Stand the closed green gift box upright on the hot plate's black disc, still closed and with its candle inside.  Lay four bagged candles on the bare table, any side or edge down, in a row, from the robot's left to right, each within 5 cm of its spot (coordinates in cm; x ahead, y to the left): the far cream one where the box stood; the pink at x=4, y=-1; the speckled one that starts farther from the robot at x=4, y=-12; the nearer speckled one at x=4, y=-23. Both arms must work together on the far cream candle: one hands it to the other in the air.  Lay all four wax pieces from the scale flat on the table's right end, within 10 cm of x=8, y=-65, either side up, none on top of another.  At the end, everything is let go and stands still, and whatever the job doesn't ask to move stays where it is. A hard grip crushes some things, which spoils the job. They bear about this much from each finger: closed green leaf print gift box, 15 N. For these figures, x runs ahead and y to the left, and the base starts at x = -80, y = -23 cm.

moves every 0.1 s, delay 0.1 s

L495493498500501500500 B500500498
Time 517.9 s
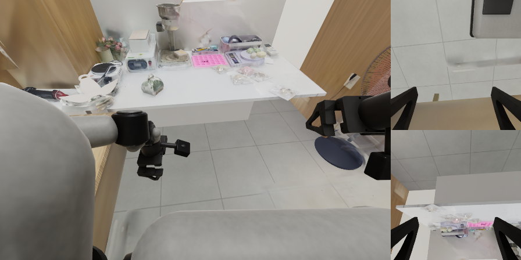C547 R577563315499583556400500498090e620559231 L470615318499600500502500400089e416525263

L491484497500502500500
L482471493500504500500
L479462491501506500500
L470453488501506500500e505450447
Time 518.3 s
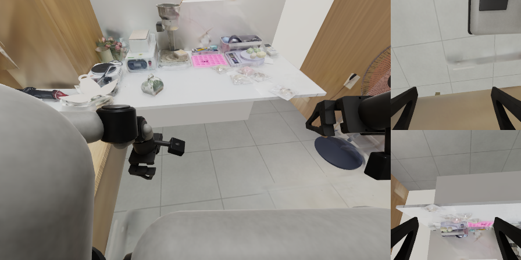C547 R577563315499583556400500498090e620559231 L464607315500600499496499400089e416517254

L466448488501507500500e511453439
L462442490502506501500
L462441493503506502500
L464445488501506501500
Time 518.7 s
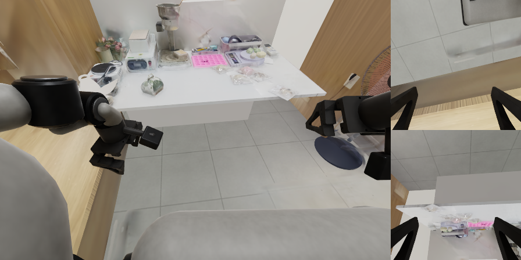C547 R577563315499583556400500498090e620559231 L452586309500600499485499401089e420503232

L464446487501506500500
L463446487501506500500
L465446488501507500500
L470453489501506500500
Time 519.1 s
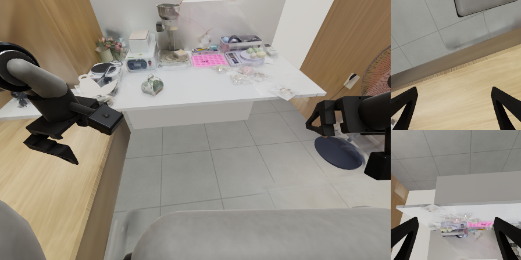C547 R577563315499583556400500498090e620559231 L438565303500600498474498404089e426499215

L476460490502505500500e506504482
L484472493501503500500e503504488
L489478497501502500500
L497489499
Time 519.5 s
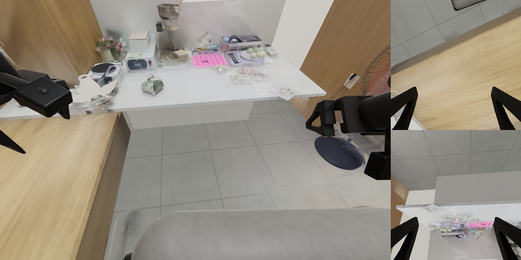C547 R577563315499583556400500497090e620559231 L430553299500600499470499405089e428499209

L499495500
L502498500
L502498500
L502498500
L502498501
hold
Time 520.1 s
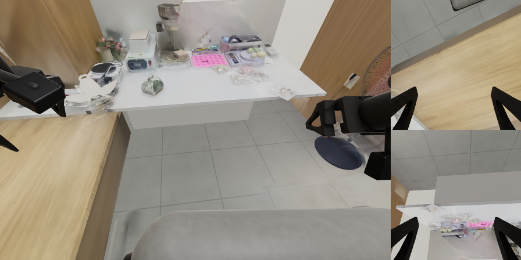C547 R577563315499583556400500498090e620559231 L429552299500600499470499405089e428499209

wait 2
Re500500500
R500499502500501501500e500500502
R500498505500502503500e501501504
R499496509500504505500e502501507
R499493512500505507500e502500508
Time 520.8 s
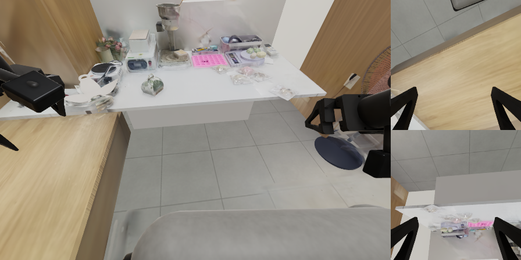C547 R577563317497583555400496500090e620559232 L429552300500600499469499405089e428499209

R500491514500506507500e503500510
R499490516500507508500e503500512
R499487518500508510500e503500514
R499485520500508511500e503499515
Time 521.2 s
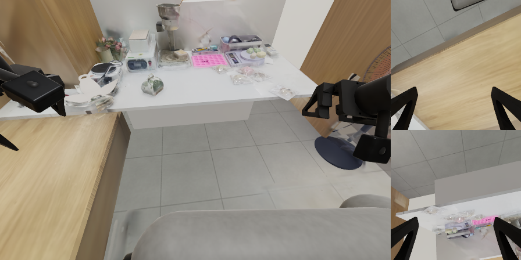C547 R576560323491584554402483509090e621558237 L429552300500600499469499405089e428499209

R498484521500508511500e503498517
R497482522499509512500e503497519
R496480523498509513500e503496520
R494479523498509513500e503494522
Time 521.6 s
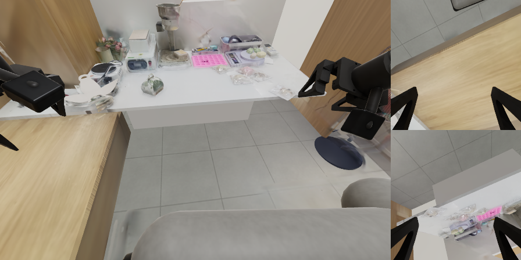C547 R573555331481584552408467521090e622557244 L429552300500600499469499405089e428499209

R493477523498509512500e503492522
R490477522496509513500e502490523
R488476521495509513500e502488524
R486475520495509512500e501486524
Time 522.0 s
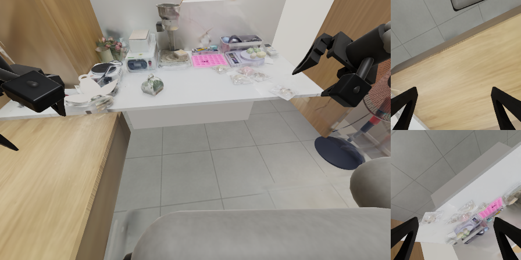C547 R569547340471583548420452536090e623553253 L429552300500600499469499405089e428499209

R484475518494508511500e500484524
R481476516493507510500e499482524
R479477513492507509500e498480523
R478477510492507508500e498478521
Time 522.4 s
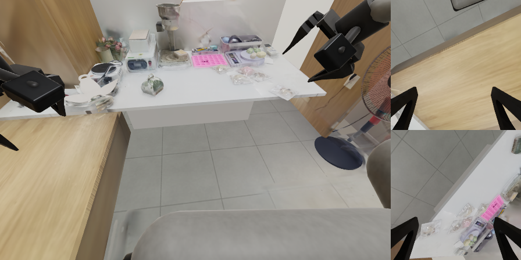C547 R561540346463584540433446551090e623546262 L429552300500600499469499405089e428499209

R476479507491507507500e497476520
R475482504490507506500e495474519
R474484501490507504500e494473517
R474486498490507502500e493471515
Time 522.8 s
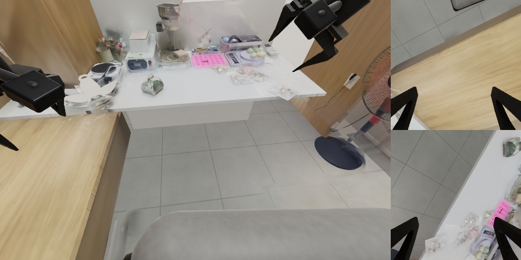C547 R550535347458586530444450566090e621537269 L429552300500600499469499405089e428499209

R475488494490507501500e492470513
R476491491490508499500e491470510
R478495489489508497500e490470508
R480498486490508496500e490470506
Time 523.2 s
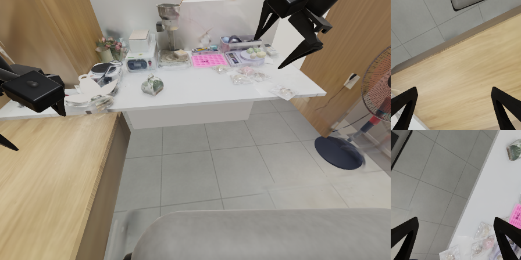C547 R540535344461590518452463580090e618526273 L429552300500600499469499405089e428499209

R483499485491509495500e490470503
R486502484492510494500e489471501
R489504483493510493500e489472499
R493505483494510492500e489474497
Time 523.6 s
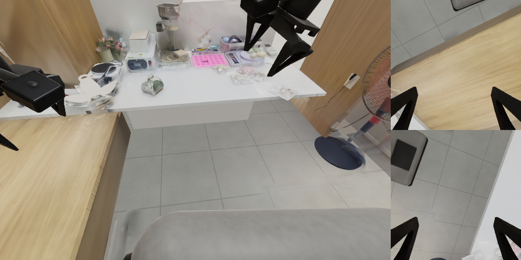C547 R535538337471595510462479590090e614515274 L429552300500600499469499405089e428499209

R496506482494510492500e489475496
R499507482495510492500e489477494
R502507482496510491500e490478493
R504508484496510491500e490480493
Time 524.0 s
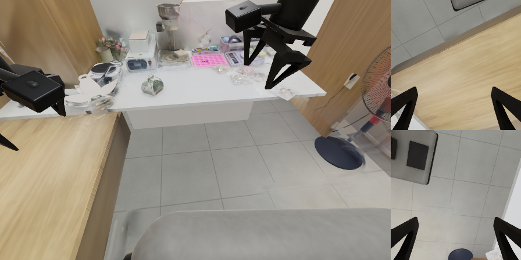C547 R535542330483598504475492597090e610506272 L429552300500600499469499405089e428499209

R505507485497509492500e490482493
R506506486498509493500e492484492
R508505488499509493500e493486492
R507505490499507494500e493488493
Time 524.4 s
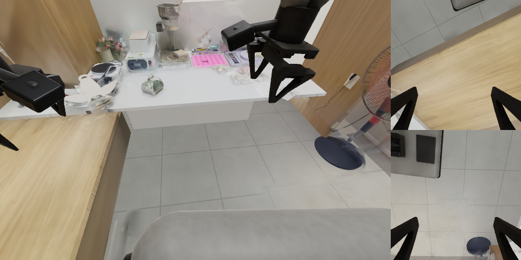C547 R538546323493600501488499599090e607500269 L429552300500600499469499405089e428499209

R506503492500506494500e494490494
R505502494500505496500e495493496
R504501496500504497500e497495497
R503501497500502498500e498497498
